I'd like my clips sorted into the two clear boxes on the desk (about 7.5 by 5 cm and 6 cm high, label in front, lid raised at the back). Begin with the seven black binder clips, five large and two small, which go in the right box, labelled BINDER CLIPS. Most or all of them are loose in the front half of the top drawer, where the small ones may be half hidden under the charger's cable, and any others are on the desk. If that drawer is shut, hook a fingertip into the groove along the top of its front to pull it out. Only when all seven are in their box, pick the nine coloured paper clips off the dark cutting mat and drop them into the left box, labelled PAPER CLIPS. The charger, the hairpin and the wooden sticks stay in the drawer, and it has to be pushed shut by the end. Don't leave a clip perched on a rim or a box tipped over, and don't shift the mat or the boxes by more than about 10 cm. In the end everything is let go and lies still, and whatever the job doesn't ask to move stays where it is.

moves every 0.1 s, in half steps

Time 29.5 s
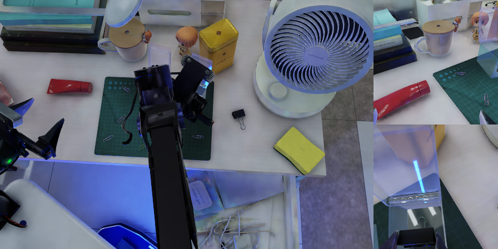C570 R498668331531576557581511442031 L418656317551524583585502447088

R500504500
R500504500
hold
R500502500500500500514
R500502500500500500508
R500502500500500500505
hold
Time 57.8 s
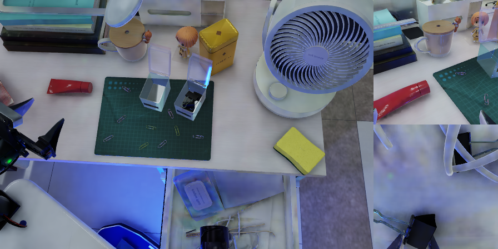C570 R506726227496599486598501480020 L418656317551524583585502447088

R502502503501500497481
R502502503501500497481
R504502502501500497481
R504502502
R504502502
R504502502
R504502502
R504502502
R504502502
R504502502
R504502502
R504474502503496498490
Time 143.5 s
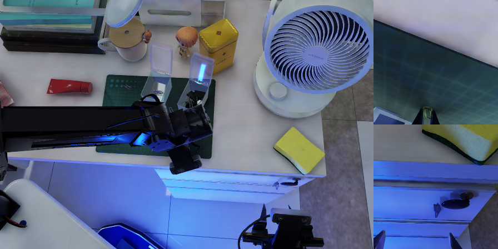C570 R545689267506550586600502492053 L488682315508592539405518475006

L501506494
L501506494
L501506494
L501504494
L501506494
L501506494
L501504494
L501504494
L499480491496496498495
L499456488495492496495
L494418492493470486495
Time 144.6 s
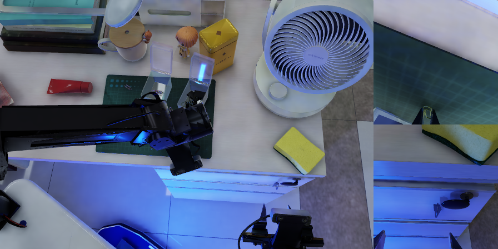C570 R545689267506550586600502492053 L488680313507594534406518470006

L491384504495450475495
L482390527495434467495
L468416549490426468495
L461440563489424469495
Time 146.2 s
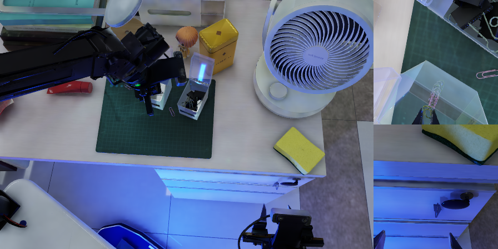C570 R545689267506550586600502492053 L474672338519595525517521404006

L501484509507498500495
L501484509507498500495
L501484509507498500495
L500486507
L499488506
L499490503
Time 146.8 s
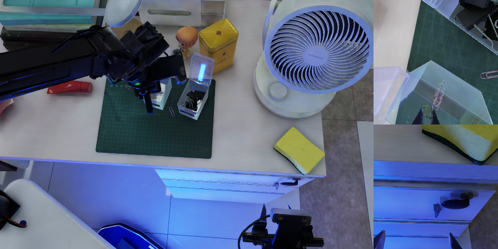C570 R545689267506550586600502492053 L474671339518595527518523404006

L501494502
hold
hold
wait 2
L500500500500500500514
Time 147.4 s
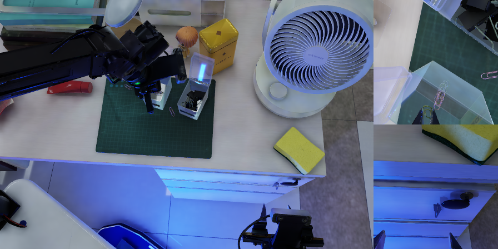C570 R545689267506550586600502492053 L475670340519594527518524405008

L500500500500500500512
L497476495498504497512
L494452492498510494505
L466444482498530482500
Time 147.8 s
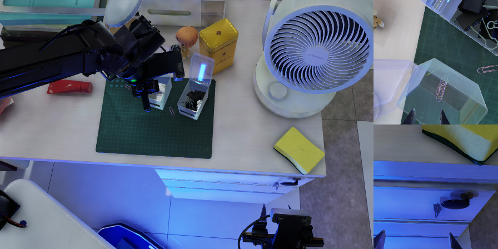C570 R545689267506550586600502492053 L473664338523594527515524404021

L436454474496550473500
L400472471499558470500
L386484469502560464500
L410520506503550469500
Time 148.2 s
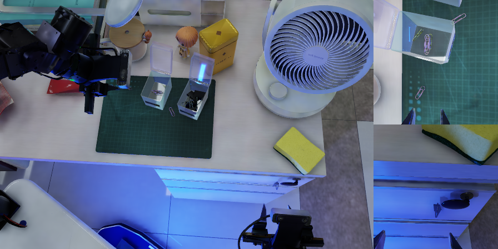C570 R545689267506550586600502492053 L453659334547587515491522403021

L440550543505542475500
L491568547504528485500
L525568534502516492500
L536558514500510493500
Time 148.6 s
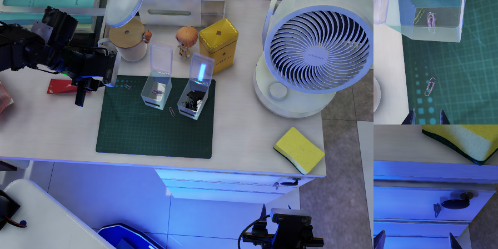C570 R545689267506550586600502492053 L450671342554584510479524405021

L526548506499504496500
L516528499
L507516495
L502508496
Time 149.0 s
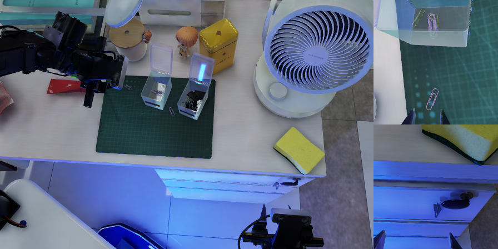C570 R545689267506550586600502492053 L452675343555583510479526406021

L501508494
L501508494
L501508494
L501506494
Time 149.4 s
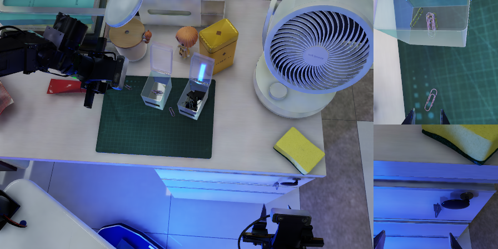C570 R545689267506550586600502492053 L452675343555583509478525406021

L502502496
hold
hold
hold
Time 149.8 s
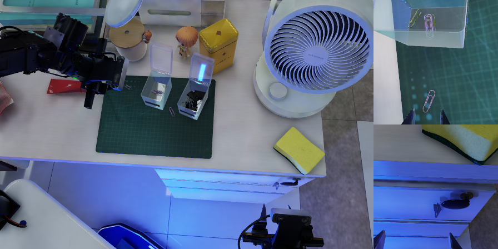C570 R545689267506550586600502492053 L452676343556583509478524406021

L507518507
L515534514501502497500
L512536511
L507526507
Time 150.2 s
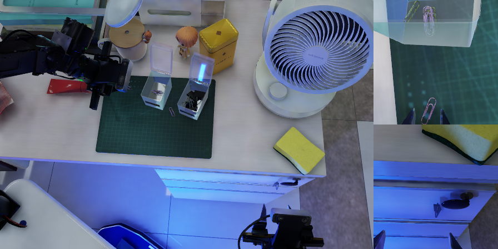C570 R545689267506550586600502492053 L454681344556582508478524405021

L504518502
L500514500
L499512498499500503479
L496514498499500506479
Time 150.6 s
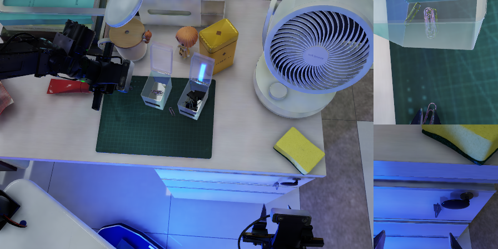C570 R545689267506550586600502492053 L455682345559581508478525406009

L494512499501498504492
L493510500501498504494
L492510498499498506494
L491512497500498507494
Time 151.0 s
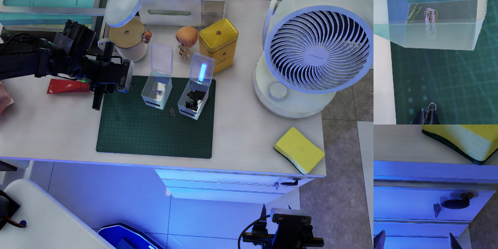C570 R545689267506550586600502492053 L455682345559580508478526406007

L491510497500498507494
L492510498499498506494
L492510498
L492510498
L492508498
L492508498
L492508498
L493508497
L493508497
L492508498
L492508498
L485488496
L480466492
L464432476
L462398470
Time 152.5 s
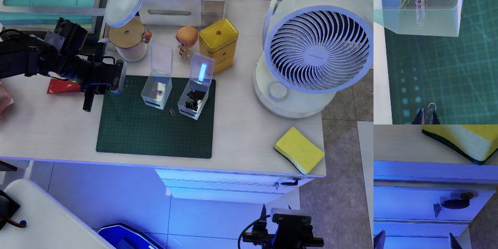C570 R545689267506550586600502492053 L449676342554584508479523405007

L501386458502500496494
L538392445501498497494
L589418449498492501494
L615444463498484504494
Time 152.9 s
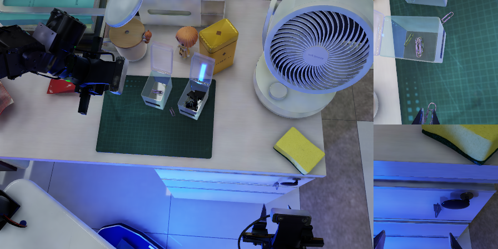C570 R545689267506550586600502492053 L457661333550586510480523405007

L609476496499464516494
L586494526498444526494
L556504539502438528494
L536510531503442525494
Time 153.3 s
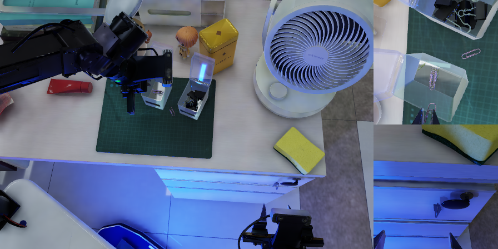C570 R545689267506550586600502492053 L472663336526594523505523403006

L520518518502462513494
L512526511501478502494
L513526508501490494494
L518524509502496492494
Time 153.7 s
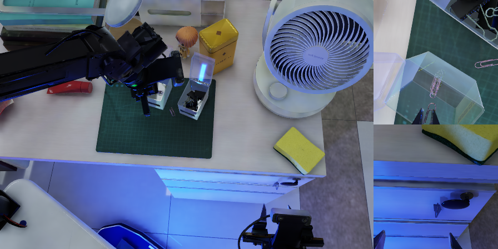C570 R545689267506550586600502492053 L473669338517595527517525405006

L517512508502500492494
L509504503
L513484505502500492494
L515482507500500490494
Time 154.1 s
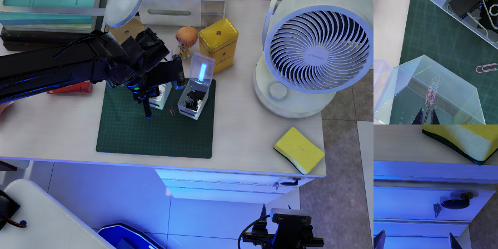C570 R545689267506550586600502492053 L473673337516595527517524404006

L513482505500500490494
L515482504500500490494
L514484503502502492494
L511488502501502494494
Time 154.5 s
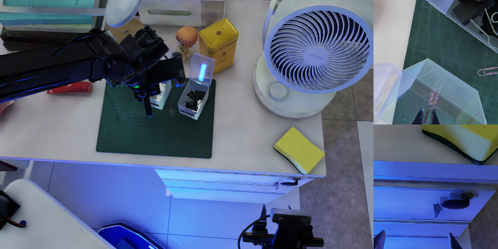C570 R545689267506550586600502492053 L474671338518594528518524405006

L507492500
L502496499
hold
hold
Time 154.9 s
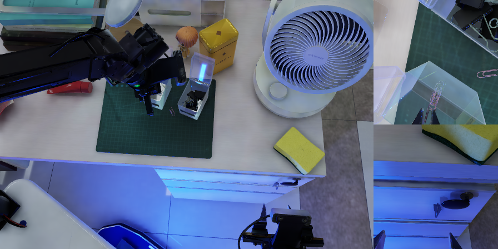C570 R545689267506550586600502492053 L475670338519594528518524405006

hold
hold
L500500500500500500514
L500500500500500500512
L498478497501496497508
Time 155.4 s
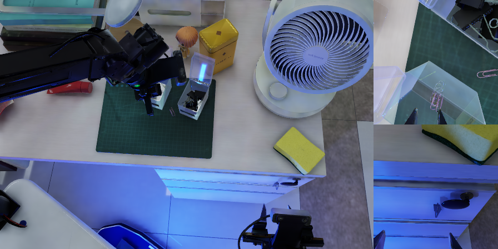C570 R545689267506550586600502492053 L474670338519594528518524405017

L495456493501492494500
L497448485505470482500
L500456478507452471500
L507472468508442463491
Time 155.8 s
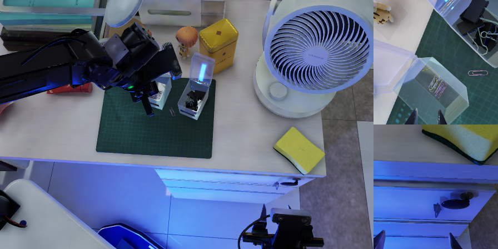C570 R545689267506550586600502492053 L474661334526590535538523411015

L515478465509438457491
L522488461509436453493
L523498460507436449500
L522516461504438446496
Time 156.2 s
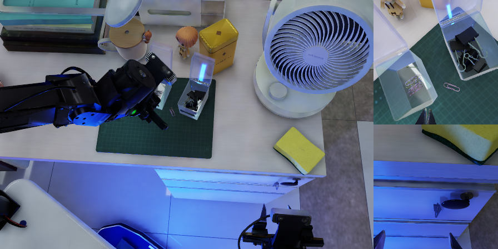C570 R545689267506550586600502492053 L477660326533582548569514429001

L522526461505440443500
L522536473505442443500
L523540484505446443500
L516540506503462459500
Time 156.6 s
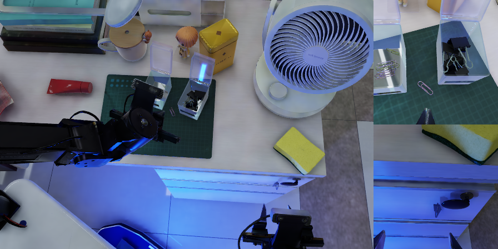C570 R545689267506550586600502492053 L481669318540567562589486457000

L510538518503478476500
L505518518502488489500
L500508510502492496500
L497502507503494501500
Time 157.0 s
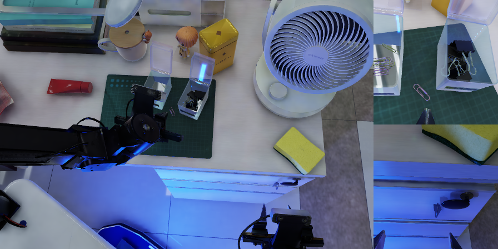C570 R545689267506550586600502492053 L482672319541564564590479462000

L497502507
L497502507
L496504505
L498504504
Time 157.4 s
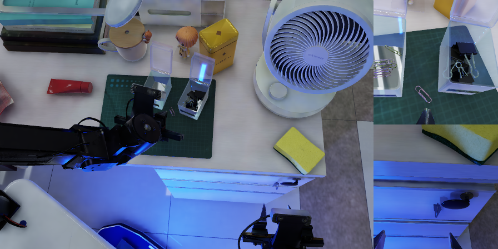C570 R545689267506550586600502492053 L482673320540564566591480464000

hold
hold
hold
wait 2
L509514513
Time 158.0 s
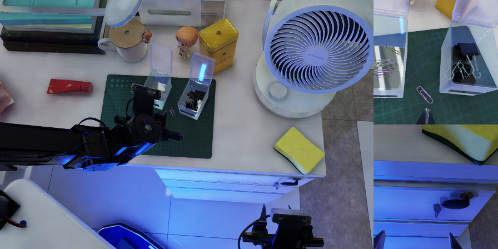C570 R545689267506550586600502492053 L482673320539564566591481464000

L519530528
L524536535501502497500
L527534532
L520526518
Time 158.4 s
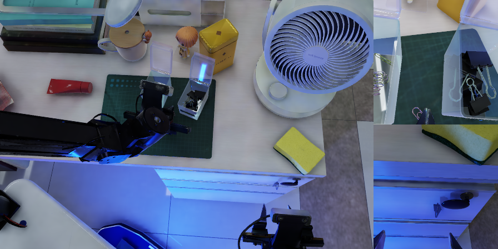C570 R545689267506550586600502492053 L486680326539563567592480465000

L511522505
L505522497
L502524496
L502518496
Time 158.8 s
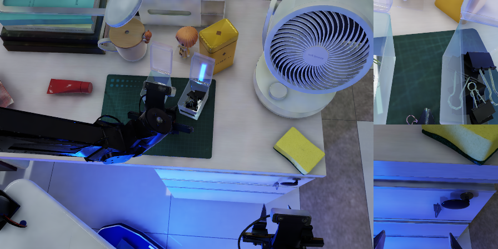C570 R545689267506550586600502492053 L487682327541561568591478465000

L498516494
L494516492496504505500
L494516492496504505500
L494516492496504505500
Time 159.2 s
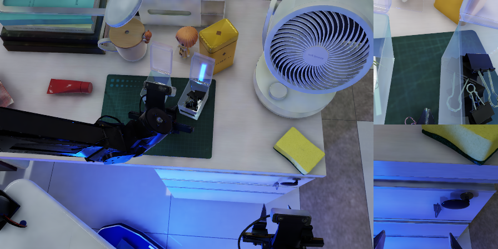C570 R545689267506550586600502492053 L487682327541561568591478465000

L494514492496504505500
L493514493496502505500
L494514495496502505500
L494514495496502505500
L495512493496502505500
L495512493496502505500
L495510493
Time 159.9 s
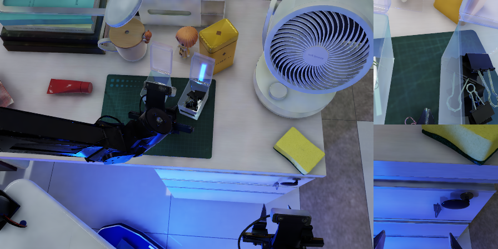C570 R545689267506550586600502492053 L487682327541561568591478465000

L495510493
L497510495
L497510495
L495510493
L497510495
L497510495
L495510493
L495510493
L485510489
L473510482
L466508479
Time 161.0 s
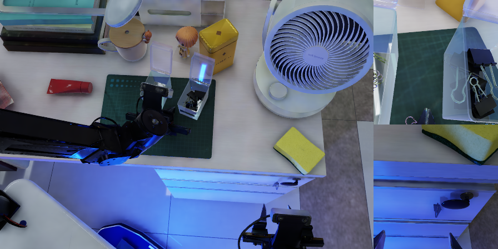C570 R545689267506550586600502492053 L485682326542561567590477464000

L466508479
L477508487
L487508495
L489496495504510519500
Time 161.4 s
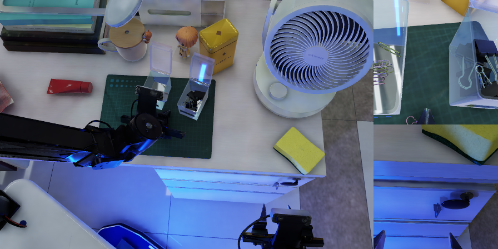C570 R545689267506550586600502492053 L483682324542562567590479463000

L488484493508522533500
L488472493514538549514
L493462497520548557506
L501458502522554557500
